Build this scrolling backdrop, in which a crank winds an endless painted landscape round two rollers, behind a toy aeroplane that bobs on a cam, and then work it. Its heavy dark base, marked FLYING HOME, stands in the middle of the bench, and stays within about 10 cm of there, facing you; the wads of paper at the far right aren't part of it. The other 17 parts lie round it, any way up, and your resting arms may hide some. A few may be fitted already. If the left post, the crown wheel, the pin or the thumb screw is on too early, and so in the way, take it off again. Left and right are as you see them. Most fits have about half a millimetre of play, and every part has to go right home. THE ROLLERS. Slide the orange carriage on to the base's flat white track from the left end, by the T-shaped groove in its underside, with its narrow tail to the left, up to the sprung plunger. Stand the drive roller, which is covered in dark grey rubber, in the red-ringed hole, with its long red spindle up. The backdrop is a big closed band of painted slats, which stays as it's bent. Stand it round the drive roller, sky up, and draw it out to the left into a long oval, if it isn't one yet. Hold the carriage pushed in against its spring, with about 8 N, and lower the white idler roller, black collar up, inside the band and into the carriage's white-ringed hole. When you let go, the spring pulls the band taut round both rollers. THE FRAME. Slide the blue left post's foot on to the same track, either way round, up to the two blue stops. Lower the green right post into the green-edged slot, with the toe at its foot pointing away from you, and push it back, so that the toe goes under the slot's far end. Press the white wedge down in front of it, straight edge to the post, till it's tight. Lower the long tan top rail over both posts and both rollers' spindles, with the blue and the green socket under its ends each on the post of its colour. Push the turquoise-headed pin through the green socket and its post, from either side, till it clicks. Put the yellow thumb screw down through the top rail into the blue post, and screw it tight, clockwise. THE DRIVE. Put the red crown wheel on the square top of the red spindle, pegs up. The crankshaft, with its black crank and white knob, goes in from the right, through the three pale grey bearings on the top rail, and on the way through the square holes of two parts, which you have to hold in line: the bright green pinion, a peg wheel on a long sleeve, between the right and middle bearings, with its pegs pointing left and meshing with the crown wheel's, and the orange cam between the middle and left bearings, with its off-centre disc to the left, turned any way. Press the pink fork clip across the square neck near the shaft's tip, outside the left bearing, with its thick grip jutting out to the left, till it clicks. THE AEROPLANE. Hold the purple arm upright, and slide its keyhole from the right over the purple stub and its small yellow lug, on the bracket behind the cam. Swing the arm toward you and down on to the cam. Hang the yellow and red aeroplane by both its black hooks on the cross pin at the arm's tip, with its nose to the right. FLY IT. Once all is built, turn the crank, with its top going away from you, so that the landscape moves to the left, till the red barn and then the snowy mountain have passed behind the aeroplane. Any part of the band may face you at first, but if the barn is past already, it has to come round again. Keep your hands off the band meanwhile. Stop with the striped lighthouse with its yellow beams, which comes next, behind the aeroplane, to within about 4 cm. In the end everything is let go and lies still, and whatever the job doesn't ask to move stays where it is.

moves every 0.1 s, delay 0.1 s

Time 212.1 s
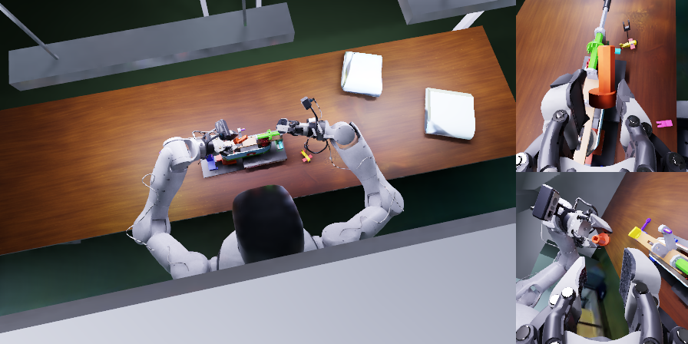C577 R518768357401503515510586550035e621780282 L481778346581545538539508408028e400783258

R536522506477519499500 L503502503521496521490e504506499
R536524506477519499500e524472468 L505504502520497520490
R536529506477520499500e521465472 L505508503520496520490
R535532506477520499500 L506511504520496520490
R535539505476519498500 L508516506519497521490
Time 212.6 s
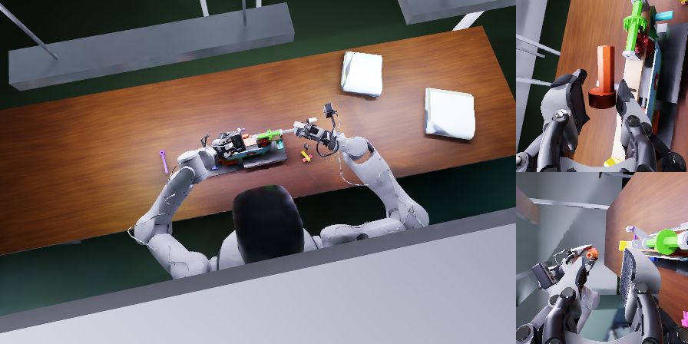C577 R537778362413514547518598504036e634766267 L481780350556552565534557425028e401786258

R536541505477519499500 L509519508519497521490
R533546504479517499500 L512528511518497519490
R530551503480516499500 L513537515517497518490
R521543502485512499500 L511539514509498512490
R514534501489507499500 L509536512503500506490
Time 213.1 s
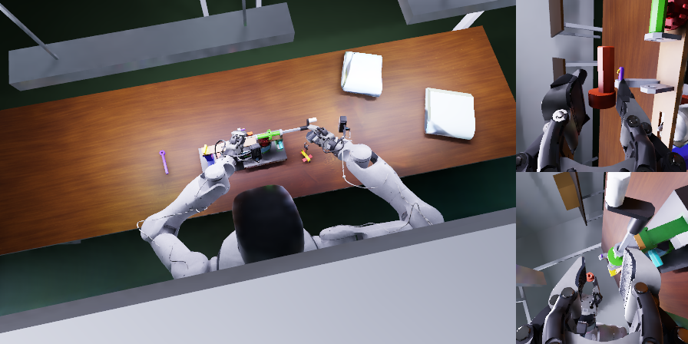C577 R553798366431535564512592462036e637751262 L485792357533542585513587452028e405791258

R507518501494504501500 L503519508e507508499
R502506500 L501509501e505506498
hold
hold
hold
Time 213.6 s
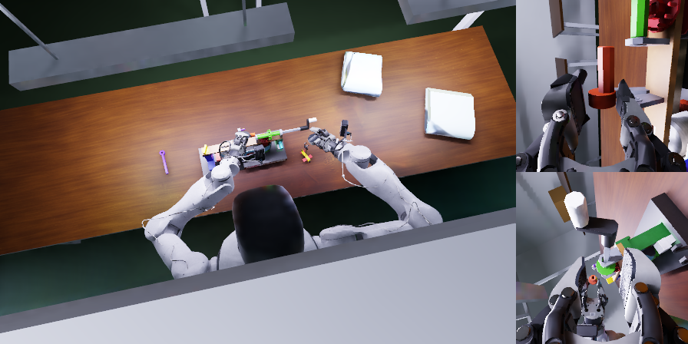C577 R556805366435540564510589455036e637754263 L486799359532541585509588454028e407793257

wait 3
R495504504497500499500
R491508509494500499500
R488503512495500501500
R489500512497501502500
R491499510498501502500
R495499506
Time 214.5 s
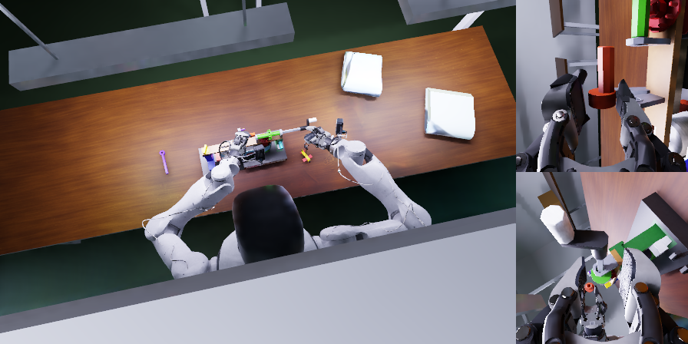C577 R552809369435547560511584447036e635767265 L486799359532541585509588454028e408793257

R497500505499500500500
R497503505497500500500
R495502506497500500500
R495501506498501500500
R495501506498501500500
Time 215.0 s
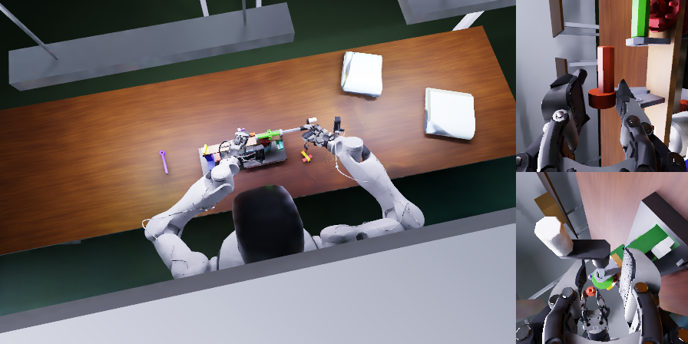C577 R550810372436550558511581443036e632773267 L486799359532541585509588454028e408793257

R497501503499500500471
R498499502500500501471
R500499501500500500484
R500499501500500500490
R500499501500500500490
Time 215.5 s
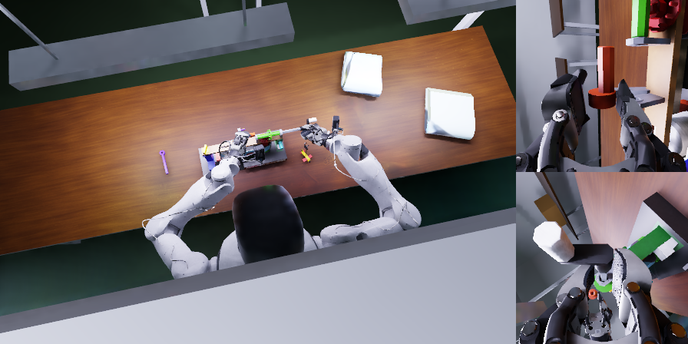C577 R549811373436550558511581442018e631776269 L486799359532541585509588454028e408793257

R500500501500500500490
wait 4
L500505500
L500509500
L500509499499500500490
L500508498
L500508499
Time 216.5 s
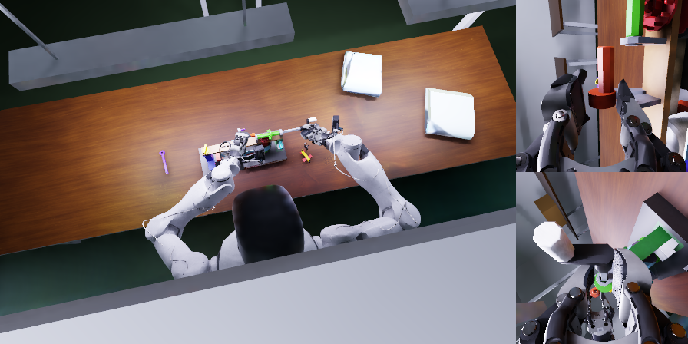C577 R549811373436550558511581442018e631776269 L486801359531541586510588454028e408794257

L500508499
L500508499
L500508500
L500508500
L500505499
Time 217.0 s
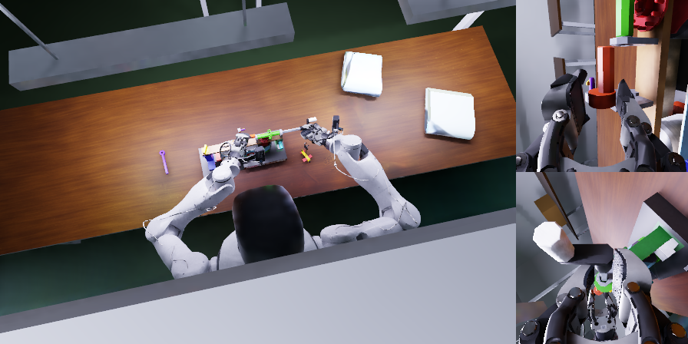C577 R549811373436550558511581442018e631776269 L486804359531541585510588454028e408795256

L500503499
hold
hold
L500504499
L500507499
L500508500
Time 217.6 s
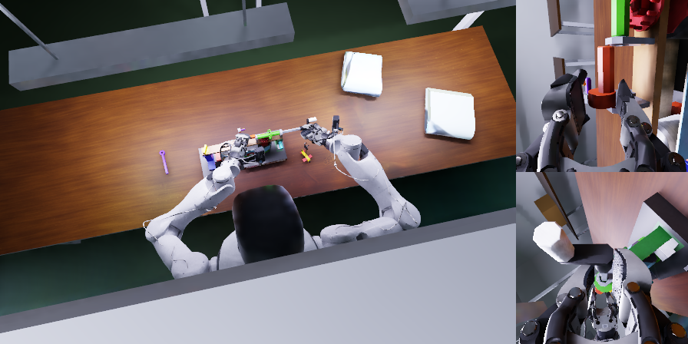C577 R549811373436550558511581442018e631776269 L486806359531541585510588454028e408795255

L499508500
L499508499
L500507499
L500505500
L499502500
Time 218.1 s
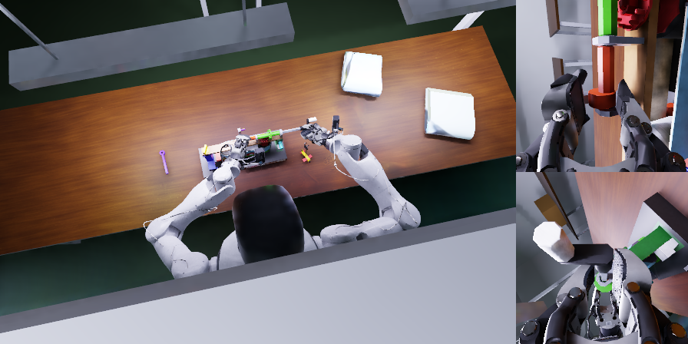C577 R549811373436550558511581442018e631776269 L487809359531541585510588454028e408795255

hold
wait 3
L499501500499499500490
L500501500
hold
hold
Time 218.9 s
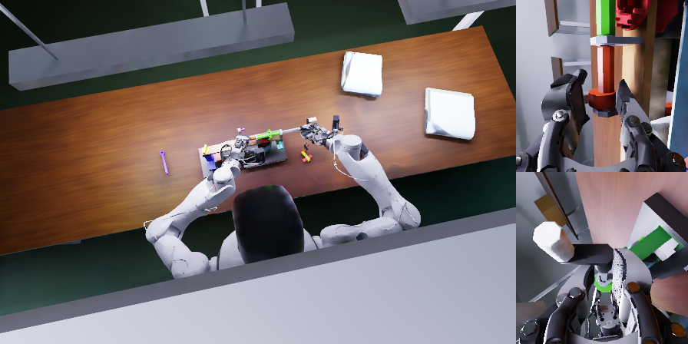C577 R549811373436550558511581442018e631776269 L486809359531542585510588453028e408795255

hold
hold
R499499500507500500490
R497497499514500500490
R495500496510500500490
R494501496505500500490
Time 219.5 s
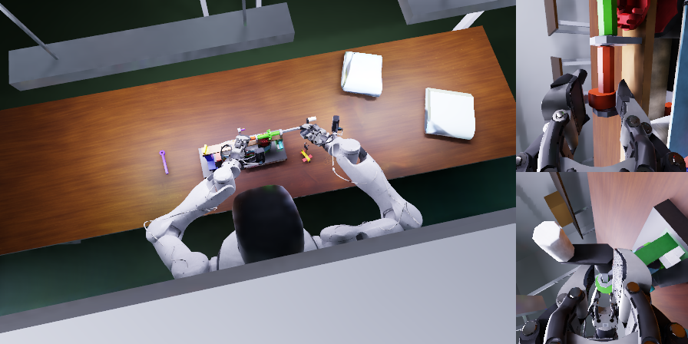C577 R548810373436543564510587452018e632775267 L486809359531542585510588453028e408796255

R493500497
R492501497
R492501497
R494500497
R497500498
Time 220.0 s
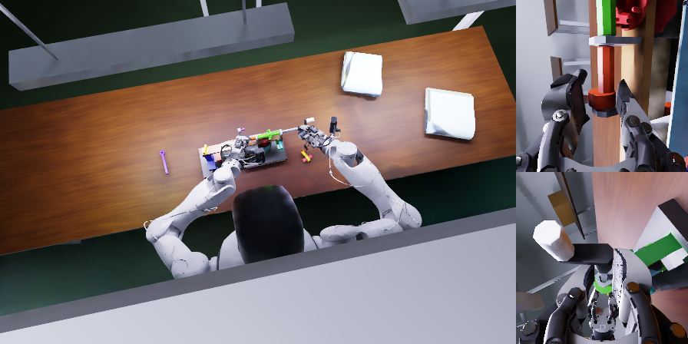C577 R546810373437540566510589455018e632776267 L486809359531542585510588453028e408796255

R498500498
R498500498
R498500498
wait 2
R495500499
R491500498
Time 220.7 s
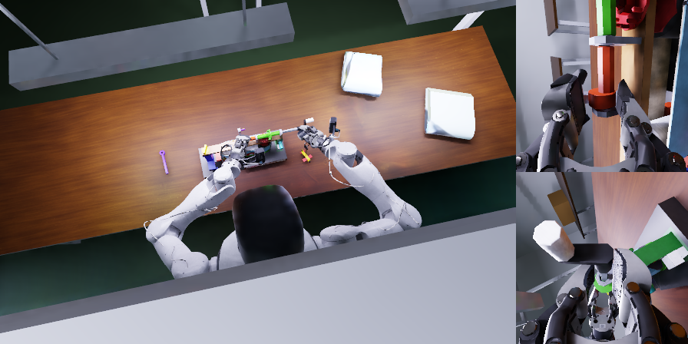C577 R545810372436541566510589455018e632776267 L486809359531542585510588453028e408796255

R490500497
R492500498
R493500498
R492500498
R492500499
